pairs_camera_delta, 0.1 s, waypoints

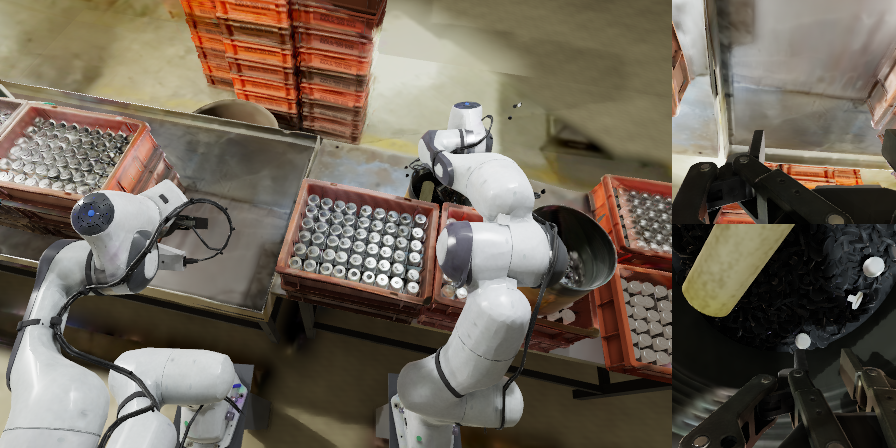R 388 -67 1203, 12 72 68, 93 -32 19, 30. L -376 -3 918, 2 4 100, -100 -7 3, 88. Camera 1192, 1 -49 -87

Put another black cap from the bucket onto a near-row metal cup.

R: position x=-9 y=-3 z=-8 rotation rx=+1.0 ry=+0.5 rz=+2.4 grip=-1
